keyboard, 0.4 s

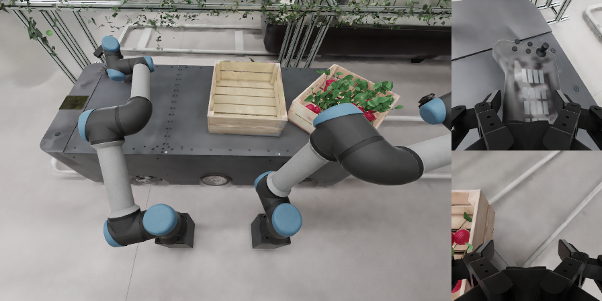R 894 596 554, 39 84 39, 71 -1 -70, 85. L -662 769 1025, -42 81 41, 45 -21 87, 68. Camera 832, 2 86 51, 100 -2 0

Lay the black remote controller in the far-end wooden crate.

L> d3 r23 s6 x40
